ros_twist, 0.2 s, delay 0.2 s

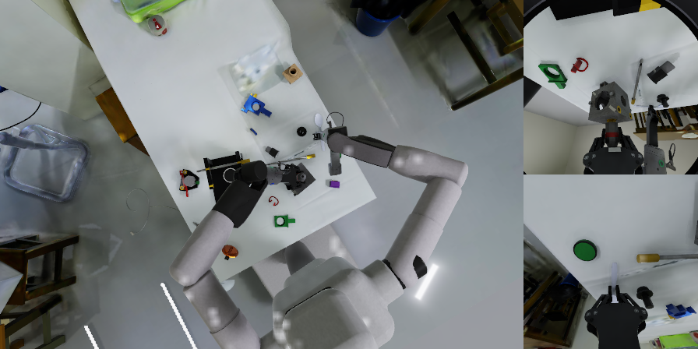R 425 -350 15, 26 -11 -96, 40 92 1, 8. L 327 -172 132, -36 -56 -75, 87 -49 -5, 30. Camera 352 -34 1318, 5 -2 -100, -55 -84 -1

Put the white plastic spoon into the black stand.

right_twist: {linear: {x: -0.002, y: 0.002, z: 0.000}, angular: {x: 0.00, y: 0.00, z: 0.00}}
right_gripper: {position: 0.000}
left_twist: {linear: {x: 0.001, y: -0.003, z: -0.001}, angular: {x: -0.01, y: 0.04, z: -0.35}}
left_gripper: {position: 0.000}
